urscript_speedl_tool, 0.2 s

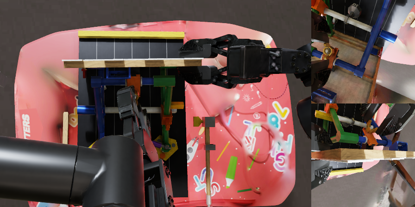R 114 673 183, -72 68 16, -3 -26 97, 15. L 10 664 99, -3 63 78, -38 -73 57, 33. Camera 858, 8 99 14, 100 -8 0

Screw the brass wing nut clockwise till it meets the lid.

speedl(in_tool([0.000, 0.000, 0.000, 0.00, 0.00, 0.00]), a=5) # right
rq_move(255) # right
speedl(in_tool([-0.001, 0.001, 0.000, -0.01, 0.01, 0.00]), a=5) # left
rq_move(100) # left
